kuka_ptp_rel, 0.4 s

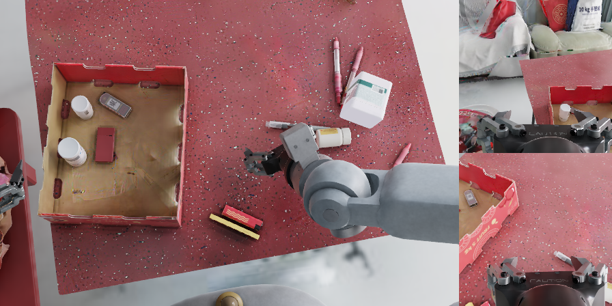R joints -8 32 -64 121 92 -15 50, 412 -126 113, 55 18 -81, 31 -95 1, 87. L joints 101 -41 -54 -126 -52 32 1, 425 334 242, 80 -20 -56, -24 -97 0, 101. Camera 110 0 1279, 24 -4 -97, -18 -98 0

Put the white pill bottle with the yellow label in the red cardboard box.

R: PTP_REL {A1 -11.82, A2 -7.34, A3 5.60, A4 -0.06, A5 0.89, A6 12.97, A7 4.72}
R: GRIP(88.3)
